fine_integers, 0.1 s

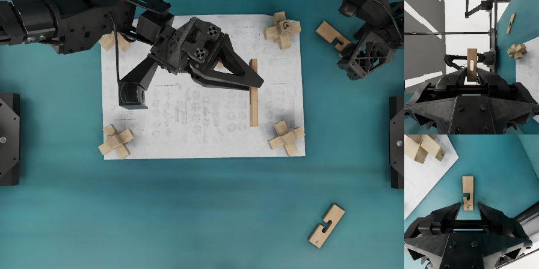R 198 -298 16, 17 20 -97, 76 -65 0, 48. L 81 -59 234, -50 -87 0, 0 0 -100, 27. Camera -4 6 698, 2 0 -100, 1 -100 0
19754,-29765,1620,-27328,-12543,-3628,4784,8149,-5898,23397,-5159,-19262,19345,2686

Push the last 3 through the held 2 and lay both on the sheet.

19198,-30139,1247,-27340,-12633,-3466,4808,8159,-5900,23374,-5155,-19270,19343,0
